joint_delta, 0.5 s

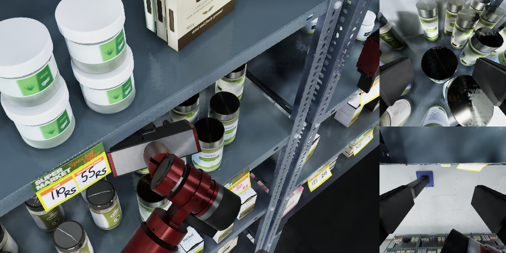R joints 140 -69 62 116 62 -142 -120, 290 -435 113, 0 -2 -100, 1 -100 2, 78. L joints 25 97 147 92 158 94 -49, 461 63 140, 68 -28 -68, -35 -94 4, 78. Camera 5 318 888, 46 -36 -81, -62 -78 0

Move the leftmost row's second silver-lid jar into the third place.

R500500500500500500500499 L427560540410516540415500
